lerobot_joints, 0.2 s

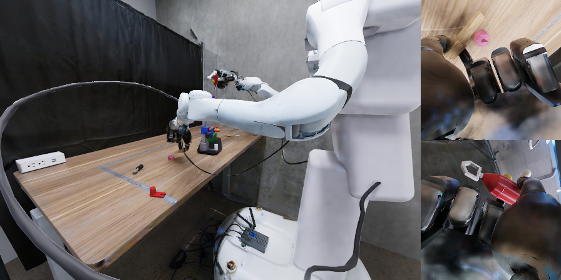R joints -58 -35 -6 -130 0 -1 21, 478 1 407, 6 95 -31, -94 -5 -33, 27, tips -22 -143 244, -22 -182 245, -5 -143 145, 21 -137 143, 37 -147 131. L joints 64 40 -4 -106 58 -28 -34, 504 265 57, 7 -3 -100, 98 -17 7, 13, tips -39 155 227, -40 179 226, -20 155 132, 0 156 130, 15 166 116. Camera 20 779 294, 52 -82 -26, -84 -54 0
{"right_j1.pos": -58.1, "right_j2.pos": -35.2, "right_j3.pos": -5.6, "right_j4.pos": -130.1, "right_j5.pos": 0.0, "right_j6.pos": -0.9, "right_j7.pos": 21.0, "right_grip.pos": 29, "right_thumb_x.pos": -22.2, "right_thumb_y.pos": -142.9, "right_thumb_z.pos": 243.7, "right_index_x.pos": -21.9, "right_index_y.pos": -182.2, "right_index_z.pos": 244.8, "right_middle_x.pos": -5.1, "right_middle_y.pos": -142.6, "right_middle_z.pos": 144.7, "right_ring_x.pos": 20.6, "right_ring_y.pos": -137.5, "right_ring_z.pos": 143.3, "right_little_x.pos": 36.7, "right_little_y.pos": -147.4, "right_little_z.pos": 131.1, "left_j1.pos": 64.0, "left_j2.pos": 39.8, "left_j3.pos": -4.0, "left_j4.pos": -106.3, "left_j5.pos": 58.3, "left_j6.pos": -27.8, "left_j7.pos": -34.4, "left_grip.pos": 13, "left_thumb_x.pos": -39.4, "left_thumb_y.pos": 155.2, "left_thumb_z.pos": 227.0, "left_index_x.pos": -39.9, "left_index_y.pos": 179.4, "left_index_z.pos": 226.0, "left_middle_x.pos": -19.8, "left_middle_y.pos": 154.7, "left_middle_z.pos": 132.4, "left_ring_x.pos": 0.2, "left_ring_y.pos": 155.8, "left_ring_z.pos": 130.3, "left_little_x.pos": 14.7, "left_little_y.pos": 165.9, "left_little_z.pos": 115.8}

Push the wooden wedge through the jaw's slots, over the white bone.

{"right_j1.pos": -59.7, "right_j2.pos": -31.3, "right_j3.pos": -8.5, "right_j4.pos": -123.3, "right_j5.pos": 3.4, "right_j6.pos": 4.8, "right_j7.pos": 19.7, "right_grip.pos": 0, "right_thumb_x.pos": -22.3, "right_thumb_y.pos": -142.8, "right_thumb_z.pos": 243.7, "right_index_x.pos": -21.9, "right_index_y.pos": -182.1, "right_index_z.pos": 244.7, "right_middle_x.pos": -5.0, "right_middle_y.pos": -142.4, "right_middle_z.pos": 144.9, "right_ring_x.pos": 20.5, "right_ring_y.pos": -137.6, "right_ring_z.pos": 143.2, "right_little_x.pos": 36.6, "right_little_y.pos": -147.5, "right_little_z.pos": 131.0, "left_j1.pos": 60.2, "left_j2.pos": 46.4, "left_j3.pos": -2.4, "left_j4.pos": -103.6, "left_j5.pos": 52.4, "left_j6.pos": -35.4, "left_j7.pos": -31.2, "left_grip.pos": 0, "left_thumb_x.pos": -39.4, "left_thumb_y.pos": 155.2, "left_thumb_z.pos": 227.0, "left_index_x.pos": -39.9, "left_index_y.pos": 179.3, "left_index_z.pos": 226.0, "left_middle_x.pos": -19.8, "left_middle_y.pos": 154.7, "left_middle_z.pos": 132.4, "left_ring_x.pos": 0.2, "left_ring_y.pos": 155.7, "left_ring_z.pos": 130.3, "left_little_x.pos": 14.7, "left_little_y.pos": 165.9, "left_little_z.pos": 115.8}
